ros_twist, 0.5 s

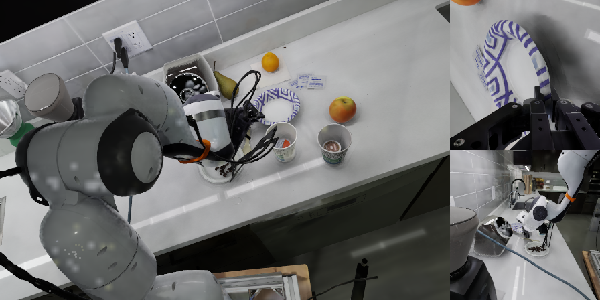R 553 -206 37, 38 -65 -65, -33 56 -76, 10. Camera -46 -298 925, 48 20 -85, -5 -97 -26

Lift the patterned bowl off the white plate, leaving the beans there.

twist: {linear: {x: -0.001, y: -0.001, z: -0.001}, angular: {x: 0.00, y: 0.00, z: 0.00}}
gripper: {position: 0.009}
